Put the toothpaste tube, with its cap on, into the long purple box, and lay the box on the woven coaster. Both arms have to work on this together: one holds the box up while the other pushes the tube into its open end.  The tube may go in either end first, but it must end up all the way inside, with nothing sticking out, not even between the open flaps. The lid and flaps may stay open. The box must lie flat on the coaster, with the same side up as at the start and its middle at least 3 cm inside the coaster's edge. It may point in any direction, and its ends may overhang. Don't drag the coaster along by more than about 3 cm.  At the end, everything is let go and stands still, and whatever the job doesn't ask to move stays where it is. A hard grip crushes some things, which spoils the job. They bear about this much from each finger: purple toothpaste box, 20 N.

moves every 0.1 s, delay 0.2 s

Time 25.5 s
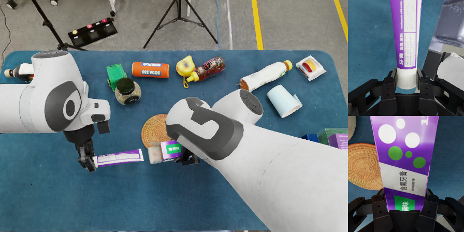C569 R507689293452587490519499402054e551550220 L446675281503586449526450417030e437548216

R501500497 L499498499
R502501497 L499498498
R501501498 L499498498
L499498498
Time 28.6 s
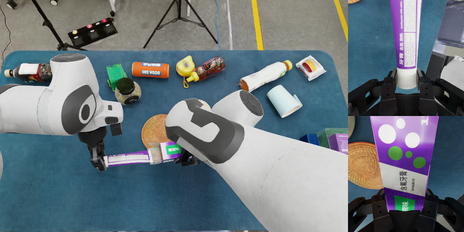C569 R507689292452587490519499402054e552550219 L453679281501587451523452415030e438549218

L540511515499496498490
L546511516499496498490
L551512516499495498490
L542512514498495498490
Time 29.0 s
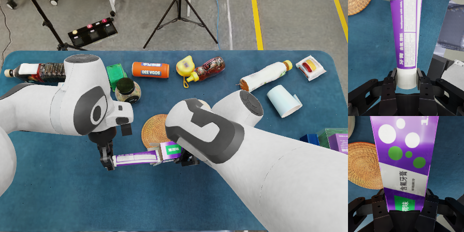C569 R507689292452587490519499402054e552550219 L460680282500587452522453415030e439550220

L542512512498496498490
L539512512498496498490
L538512511498496498490
L536511510498496498490
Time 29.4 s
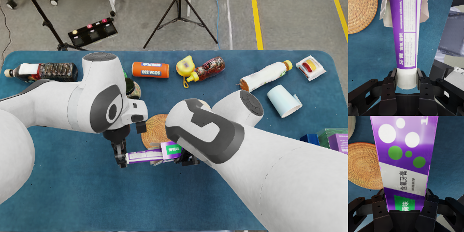C569 R507689292452587490519500402054e552550219 L468681284500588452523454414030e441551223

L531510509498496498490
L529509508497496498490
L527509508497496498490
L526508508498495498490
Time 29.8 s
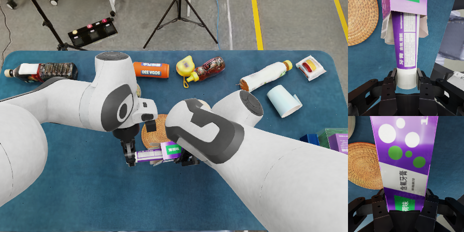C569 R507689292452587490519500402054e552550219 L474682285499588452523454414030e442552225

L526508507498495498490
L526508507498495498490
L526508507498496498490
L523508507498496498490
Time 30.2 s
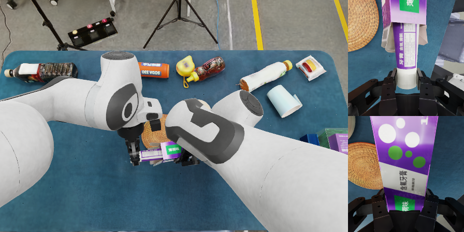C569 R507689292452587490519500402054e552550219 L477682286500588452523454414030e442553227

L521508506498496498490
L518508506497496498490
L517508506497495498490
L517508506497495498490
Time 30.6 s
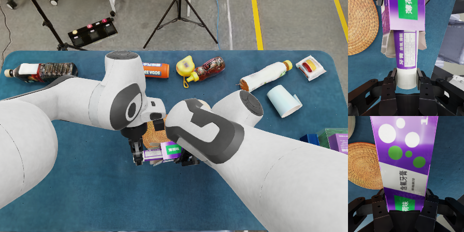C569 R507689292452587490519500402054e552550219 L479682286500588452523454414030e443553227

L516508505497495498490
L514507505498497498490
L509506504
L503503503
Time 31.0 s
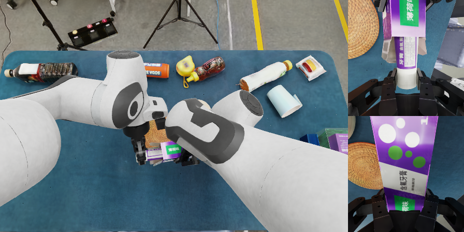C569 R507689293452587490519500402054e552550219 L482683286502587451524452415030e443554229

L499500502
L497498501
L497497500
L497498499
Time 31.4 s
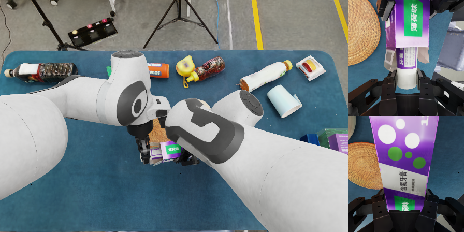C569 R507689293452587490519500402054e552550219 L484685287504587450525451417030e443556232

L498498498
L499498498
L499498498
L499498498
L498498498
L498498498
L498498498
L498498498
L498499497
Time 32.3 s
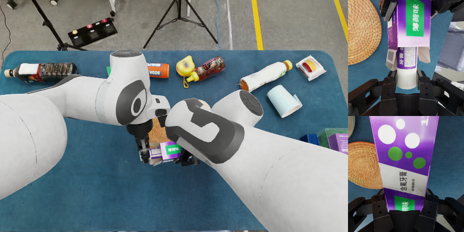C569 R507689292452587490519499402054e552550219 L484684288504587450525451416030e443555232

L498500497
L498501497
L499501498
hold
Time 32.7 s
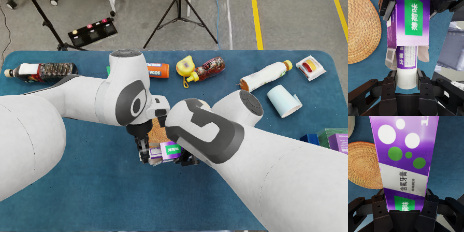C569 R507689292452587490519499402054e552550219 L483684288503587451525451416030e443555231

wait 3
R495502503 L495501506
R490503507501502500500 L489502510500502500490
R479505513501504500500 L479505518500504500490
R470508519501505499500 L471508525500506500490
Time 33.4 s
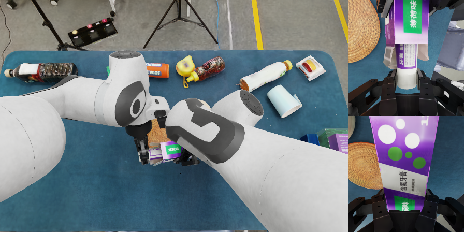C569 R507689293452587490519499402054e551550220 L483684287503587450525451416030e443555231

R464512523501506498500 L465511532500507500490
R461514526501507498500 L463514536499508500490
R461517526501508498500 L463518537498509500490
R463518527501509498500 L464522538498510500490
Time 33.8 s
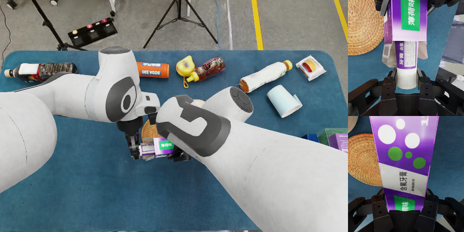C569 R500689297451587492515499401054e549551223 L475684292502588452521453414030e442556232

R465520526501510498500 L465524538497510500490
R465520526501511498500 L466526538497511500490
R471519522502509498500 L472524533497510501490
R476516519502508498500 L477521529497509501490
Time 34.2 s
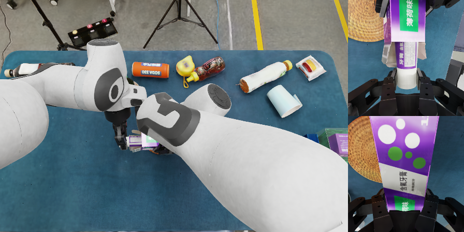C569 R489694303452588495507498400054e543556230 L465688300499588453513453412030e439559238

R484511513502506499500 L486516521497506501490
R491506509502504499500 L492511515498504501490
R495502505 L496507510498503501514
R496500503 L496504508498502502514
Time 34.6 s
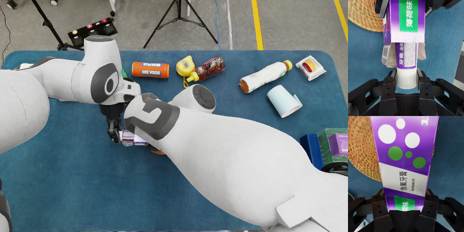C569 R483698308453588499500498400054e539560234 L459693306497588452507453412030e438563243

R496499503 L496504507498502502514
R496499503 L496504507498502502508
R496498502 L498506506
R497498501 L499508505
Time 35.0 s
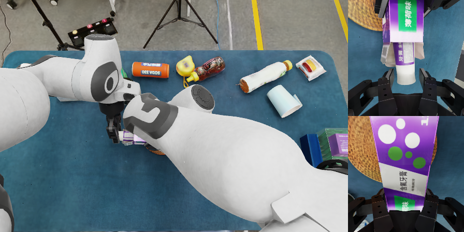C569 R483699308453588500499499400054e538560235 L458692307496588452506452412044e438564244

R499498501 L500507503
L500505501
hold
L500498499
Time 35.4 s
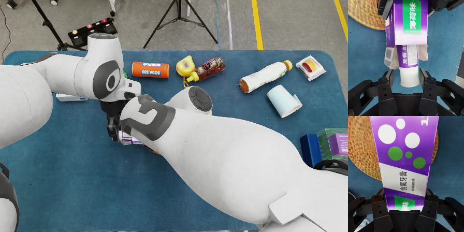C569 R482699309454589501498500400054e538560235 L458694309495587451505451413044e437566246

L500496499
L497495499505498496500
L494495499510498490500
L490494499515497485500
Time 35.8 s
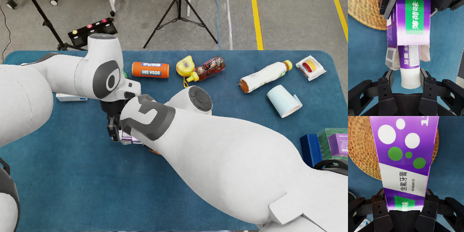C569 R482699309454589501498500400054e538560235 L458695309495587451505451413044e437567247

L488493495517497482500
L487491491518497481500
L487490489519497481500
L489490488519497481500
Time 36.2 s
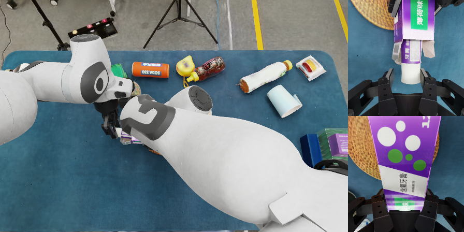C569 R482699309454589501498500400054e538560235 L456695312507592461502461408044e433564243

L490491488519497482500
L490492488518497483500
L490493490517497485500
L491494490514497488500
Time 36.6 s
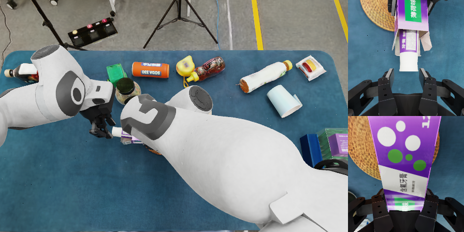C569 R482699309454589501498500400054e538560235 L453693312526594476498476403044e429558236

L490494492514497489500
L490494493515497489500
L490495493514497490500
L490496491510498495460
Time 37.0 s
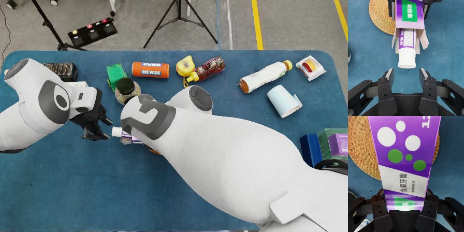C569 R482699309454589501498500400054e538560235 L451692312540591488497488401044e427556231

L492497491507498498460
L495497493505498500462
L498497494504498501476
L497497493504498501490
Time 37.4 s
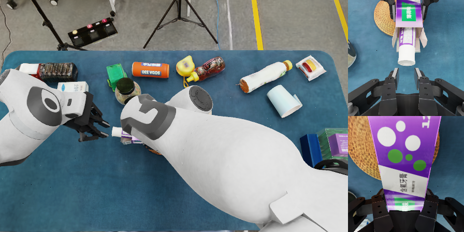C569 R482699309454589501498500400054e538560235 L449691312547588494497495400021e425555230

L496497493504498501500
L496497493503498501500
L497498493
L498498496
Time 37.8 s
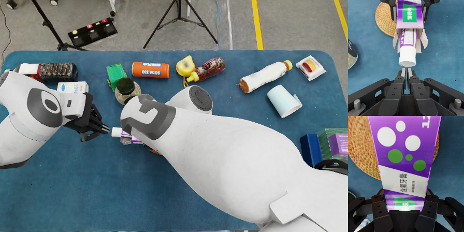C569 R482699309454589501498500400054e538560235 L449691312547588497498498400004e426554229

hold
hold
L500502503
L500503503
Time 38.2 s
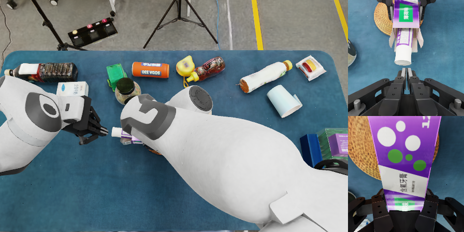C569 R482699309454589501498500400054e538560235 L448690310546589499499499400004e427553226

L500502503
L501502502
L502502502
L502502502
